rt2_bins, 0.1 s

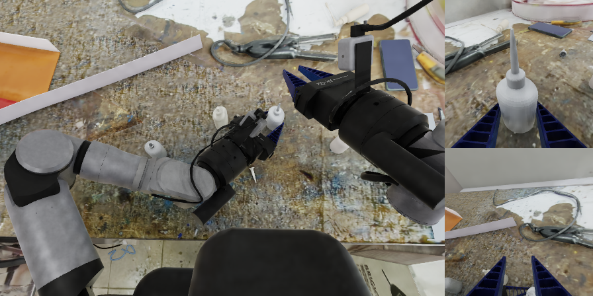R 432 -91 251, 78 50 -38, 41 -86 -30, 34. L 414 -75 55, 68 -67 -31, -70 -71 -3, 43. Camera 150 4 725, 27 7 -96, 2 -100 -7

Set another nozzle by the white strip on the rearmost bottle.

0 129 122 127 128 140 120 167 128 128 124 128 129 128 255
